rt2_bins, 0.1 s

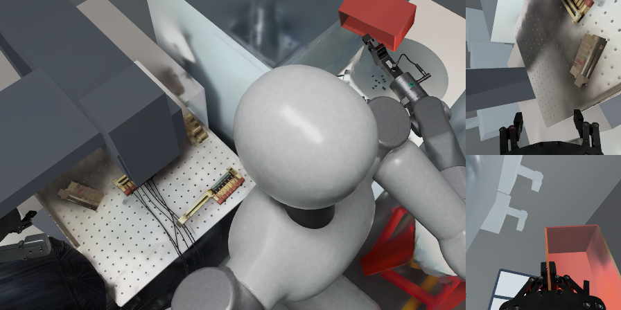R 168 -545 256, 93 -35 8, 8 42 90, 3. L 533 318 165, 40 -76 -52, -43 35 -83, 70. Camera -60 256 1085, 29 -34 -89, -76 -65 0

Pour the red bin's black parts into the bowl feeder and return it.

0 130 129 127 129 128 128 255 128 128 128 128 128 128 1
